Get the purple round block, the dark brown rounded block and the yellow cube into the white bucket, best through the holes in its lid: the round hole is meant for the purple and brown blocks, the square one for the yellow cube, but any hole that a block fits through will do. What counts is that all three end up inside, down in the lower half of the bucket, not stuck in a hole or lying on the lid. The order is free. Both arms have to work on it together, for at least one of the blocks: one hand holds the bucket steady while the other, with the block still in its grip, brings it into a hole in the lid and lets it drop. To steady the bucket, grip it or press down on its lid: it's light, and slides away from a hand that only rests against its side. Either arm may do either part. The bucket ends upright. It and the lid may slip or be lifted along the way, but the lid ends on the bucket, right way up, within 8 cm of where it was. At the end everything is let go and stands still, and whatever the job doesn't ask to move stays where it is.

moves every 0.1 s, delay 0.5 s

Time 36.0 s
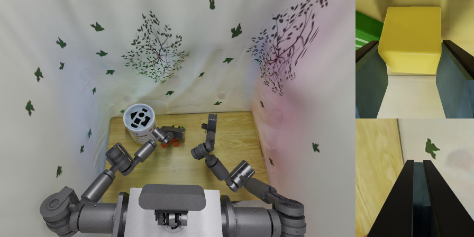C563 R546759378519564574504424565000e564752291 L493812395519575564402508520031e433741309

L497457485
L494455482
L491457478
L488458479
L487457480
L485458482
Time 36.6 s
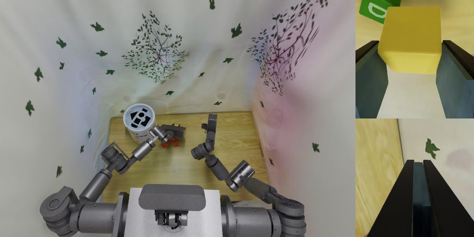C563 R546759378519564574504424565000e564752291 L493799392519575564402508520031e427742311

L483458483
L485466488
L487474492
L493487496
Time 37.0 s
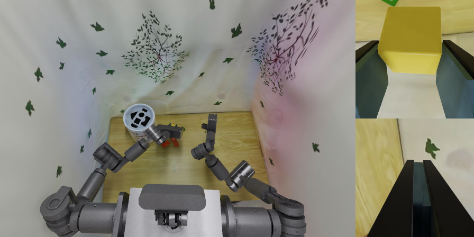C563 R546759378519564574504424565000e564752291 L488781382519575563402508520031e418743313

L499497500
hold
hold
L500499500e499501499
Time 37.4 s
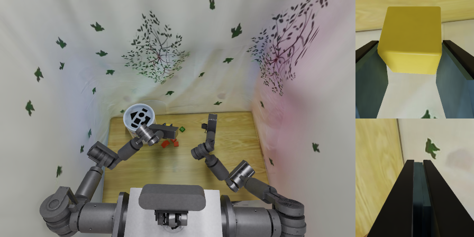C563 R546759378519564574504424565000e564752291 L481766376519575563402508520031e414741316

L500495500501502500490e501501499
L501491501501503500490e502502498
L500486503501503500490e505502497
L498483504501504500490e506503496
L497481504501505499490e507503495
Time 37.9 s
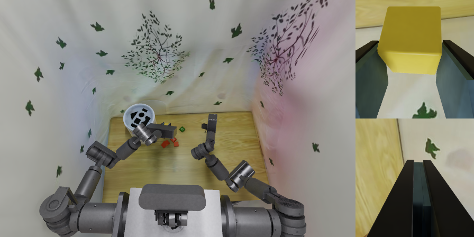C563 R546759378519564574504424565000e564752291 L480763376519575564402509519031e413740317

L495479505501505499490e508503495
L491479506501505500490e509502495
L487480506501506500490e509503494
L484482506501506500490e509503493
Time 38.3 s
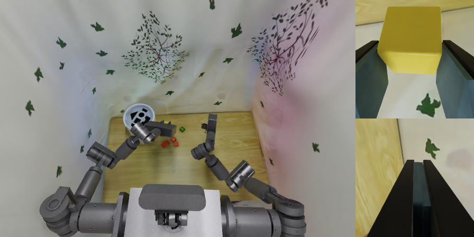C563 R546759378519564574504424565000e564752291 L480758377522574564403508524031e414741316

L480484507501505500490e509502494
L476488506500505500490e509502494
L473492506499505500490e509502494
L472497505499504500490e508502494
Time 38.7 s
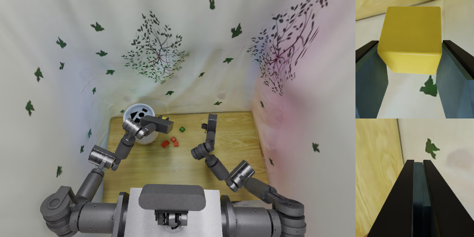C563 R546759378519564574504424565000e564752291 L477749379528572563406507533031e417742314

L471501503499504500490e507503493
L470505501499504500490e506502494
L471508500498503499490e505502494
L473510498498503499490e504501495
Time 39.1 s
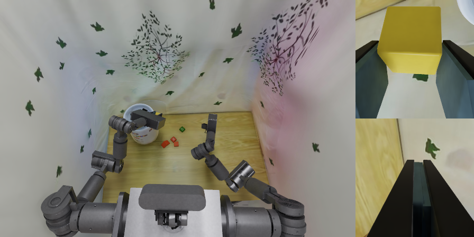C563 R546759378519564574504424565000e564752291 L467743382532572561409505542031e421743311

L475512497498504500490e504502495
L478513496498503500490e503501496
L482511496498502499490e503501496
L485510496498502499490e502501497
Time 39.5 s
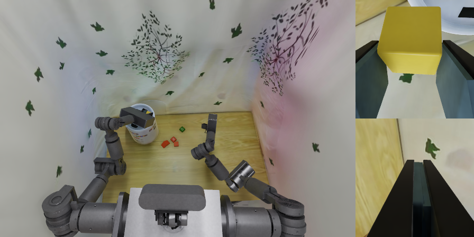C563 R546759378519564574504424565000e564752291 L455744384536573558412505547031e424744308

L490508497e501501497
L494505498e501501498
L498502499e501500499
hold
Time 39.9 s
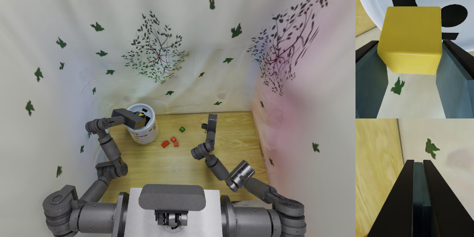C563 R546759378519564574504424565000e564752291 L444749383539575554415507552031e426744306

hold
hold
hold
R487499505503495497500 L498503500
